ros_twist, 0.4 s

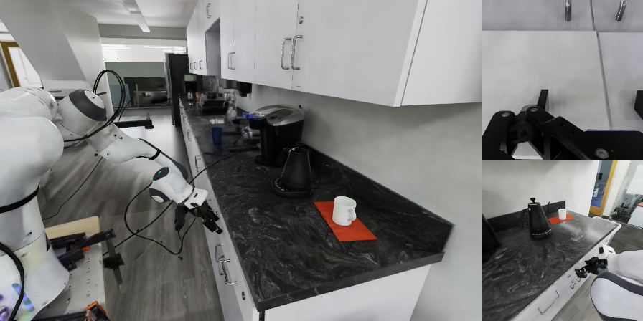R 554 184 98, 59 -19 -79, 30 95 -1, 87. Camera 188 -570 724, 50 79 -36, 85 -53 1

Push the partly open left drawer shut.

twist: {linear: {x: -0.002, y: 0.001, z: 0.002}, angular: {x: -0.01, y: -0.01, z: 0.01}}
gripper: {position: 0.088}
